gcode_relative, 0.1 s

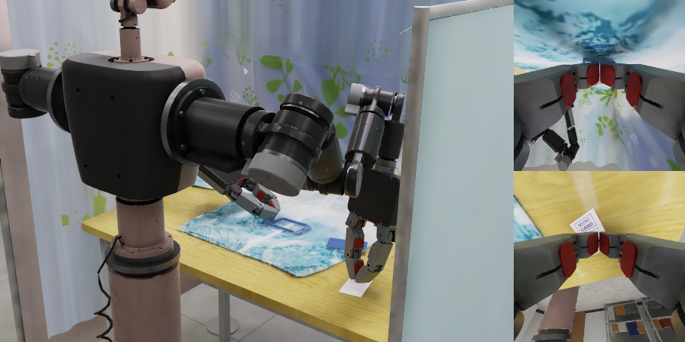R 348 -350 22, -25 4 -97, -34 -94 5, 10. L 528 24 27, 15 -85 -50, 98 18 0, 3. Camera -843 -989 752, 74 59 -33, 62 -78 0

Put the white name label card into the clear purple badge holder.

T1 G91 G1 X1.6 Y-1.0 Z0.0 A-0.2 B-0.3 C0.6 S10.6
T2 G91 G1 X0.0 Y0.0 Z0.0 A0.0 B0.0 C0.0 S2.8
